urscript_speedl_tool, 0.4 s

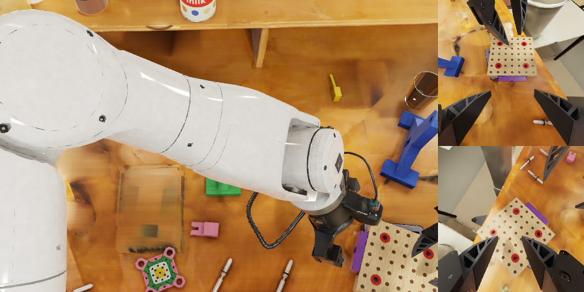R 357 692 98, -37 91 -19, -43 1 90, 45. L 218 688 147, 46 87 -19, -35 -2 -93, 89. Camera 784, 0 91 42, 100 0 0

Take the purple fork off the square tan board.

speedl(in_tool([0.000, 0.000, 0.000, 0.00, 0.00, 0.00]), a=5) # right
rq_move(125) # right
speedl(in_tool([-0.009, 0.002, 0.022, 0.00, -0.01, 0.02]), a=5) # left
rq_move(0) # left
